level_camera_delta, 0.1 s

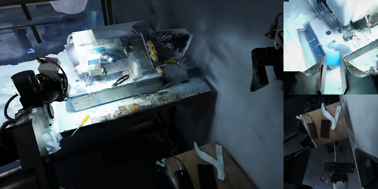R 373 358 389, 0 87 49, 100 -2 2, 87. L -298 476 517, 10 22 97, 99 6 -12, 24. Camera 664, 0 71 70, 100 0 0

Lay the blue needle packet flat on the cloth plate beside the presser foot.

R500500500 L505530513489505493490
